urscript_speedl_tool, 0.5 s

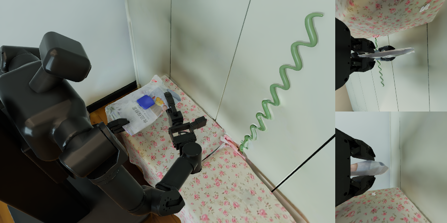R -6 960 743, -31 1 95, 0 100 -1, 47. L -185 978 607, 95 -14 27, -9 -98 -16, 14. Camera 1174, 0 82 57, 100 0 0

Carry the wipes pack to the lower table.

speedl(in_tool([0.011, 0.000, -0.085, 0.02, 0.21, 0.00]), a=5) # right
rq_move(141) # right
speedl(in_tool([0.021, 0.002, -0.016, 0.10, -0.16, -0.11]), a=5) # left
rq_move(255) # left
